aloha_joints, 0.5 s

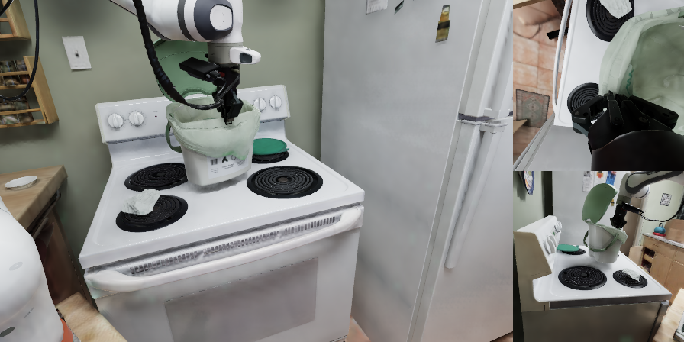R joints -1 -1 8 -109 7 112 22, 568 100 200, 3 12 -99, 30 95 12, 5. Camera 7 -445 396, 71 57 -40, 61 -79 -6
[-0.014, -0.013, 0.144, -1.896, 0.120, 1.947, 0.383, 0.06]

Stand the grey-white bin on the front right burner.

[-0.065, 0.054, 0.089, -1.807, 0.111, 1.944, 0.522, 0.00]
